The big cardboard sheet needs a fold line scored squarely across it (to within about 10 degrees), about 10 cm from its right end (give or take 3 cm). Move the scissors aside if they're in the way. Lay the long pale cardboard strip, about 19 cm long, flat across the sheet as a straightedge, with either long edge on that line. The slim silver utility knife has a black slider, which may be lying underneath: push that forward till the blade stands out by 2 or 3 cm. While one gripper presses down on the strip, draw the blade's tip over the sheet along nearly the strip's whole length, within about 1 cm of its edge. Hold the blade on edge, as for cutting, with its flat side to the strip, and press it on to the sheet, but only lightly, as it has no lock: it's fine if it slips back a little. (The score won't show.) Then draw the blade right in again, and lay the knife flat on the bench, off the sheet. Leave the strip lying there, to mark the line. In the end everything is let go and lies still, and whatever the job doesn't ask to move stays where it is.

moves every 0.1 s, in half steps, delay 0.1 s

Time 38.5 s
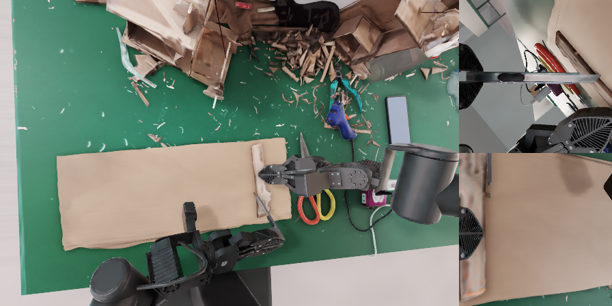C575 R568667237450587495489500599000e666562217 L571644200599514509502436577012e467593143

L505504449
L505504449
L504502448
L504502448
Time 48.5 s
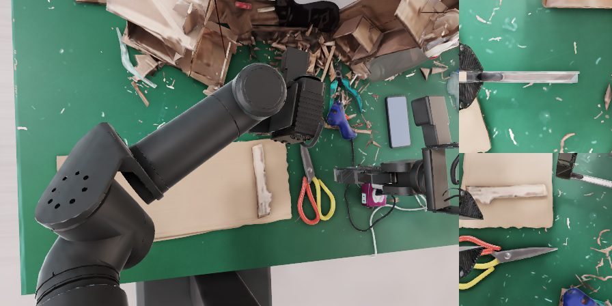C575 R600629239484599498598516510032e680544202 L559663265500600497598499481012e490587228

L501546502e506474526
L492528506
L494510502
hold
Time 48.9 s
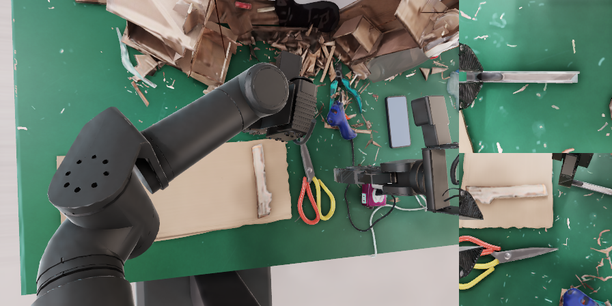C575 R600628239484599498598516510032e680544202 L559669266499600496598500480012e492584231

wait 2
L503504500
L503508500
L500510500
L500508500e494484515
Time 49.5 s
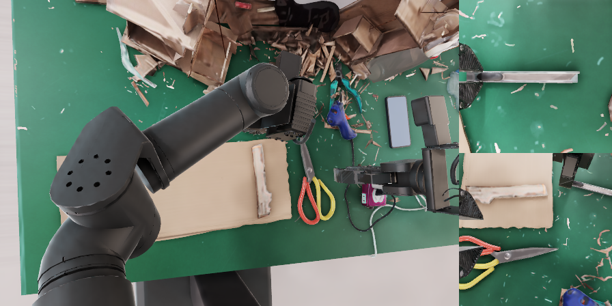C575 R600629239484599498598516510032e680544202 L559670266499600496598500481012e492583232

L502508499e494480518
L494508502
L494510499
L500500500
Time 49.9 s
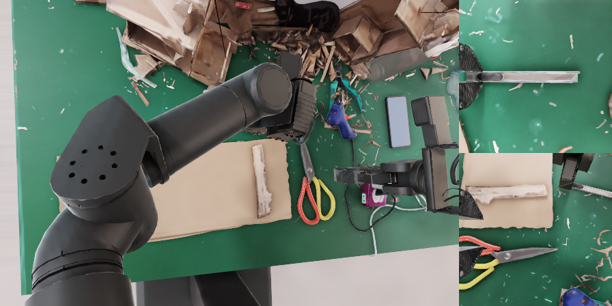C575 R600629239484599498598516510032e680544202 L560671266500600496598499480012e492581234

hold
L499500498
hold
hold
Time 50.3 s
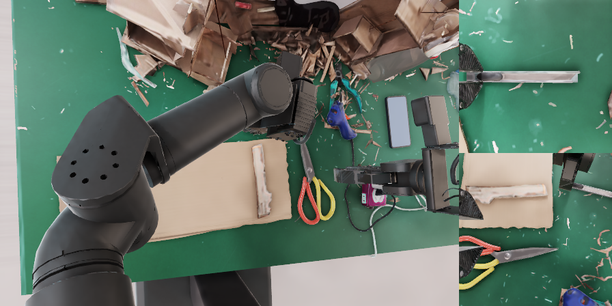C575 R600629239484599498598516510032e680544202 L560671266499600496598500480012e492581234

L499500498499500498520
L499498498499500498520
L500474500500500500518
L502450499502500499508
L495418497e456468519
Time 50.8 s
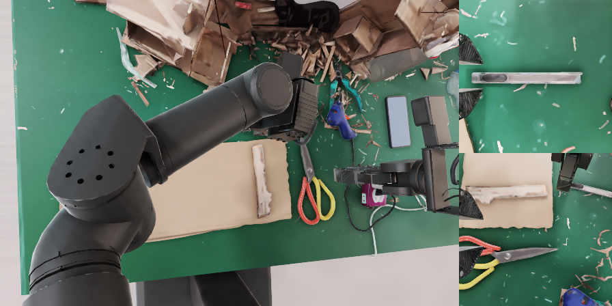C575 R600629239484599498598516510032e680544202 L560666265499600496598500480031e489580234

L484400487e443458522
L478406489
L484424487
L494458492
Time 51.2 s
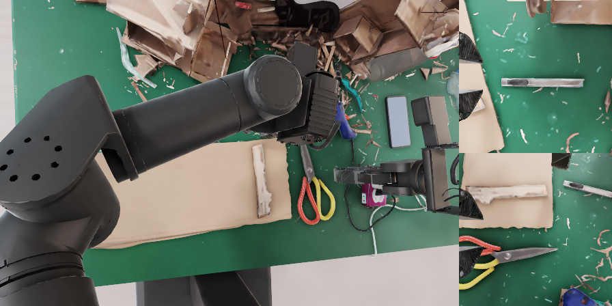C575 R600629239484599498598516510032e680544202 L557649262499600496598500480032e481575237

L501484502e493482511
Le498486510
L495498504
L497500500
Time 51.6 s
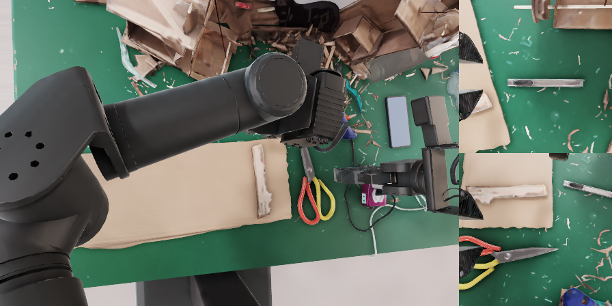C575 R600629239484599498598516510032e680544202 L557647262500600497598499480032e479573238

hold
hold
hold
hold
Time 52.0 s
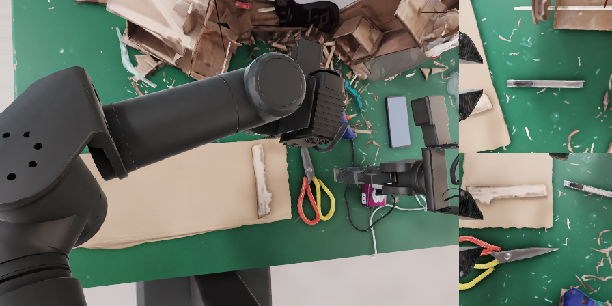C575 R600629239484599498598516510032e680544202 L557647262500600497598499480032e479573238

hold
hold
hold
hold
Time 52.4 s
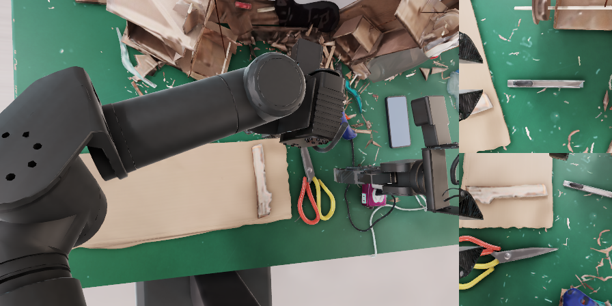C575 R600629239484599498598516510032e680544202 L557647262500600497598499481032e479573238

hold
hold
hold
hold
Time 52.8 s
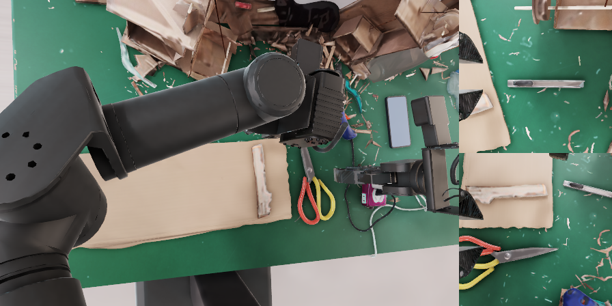C575 R600629239484599498598516510032e680544202 L557647262500600497598499480032e479573238

done
